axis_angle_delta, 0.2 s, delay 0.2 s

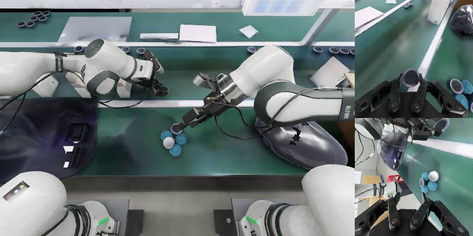R 307 -32 169, -25 66 -71, 41 -59 -69, 71. L 541 67 77, 19 -52 -83, -88 -46 8, 53. Camera 62 3 704, 46 -1 -89, -1 -100 0

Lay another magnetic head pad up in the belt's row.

right position: -0.3 2.1 -2.7; rotation: -0.71 -0.54 0.46 20.9; gripper: 7.0
left position: 8.2 2.1 -2.0; rotation: 0.30 -0.87 0.39 18.8; gripper: 1.3
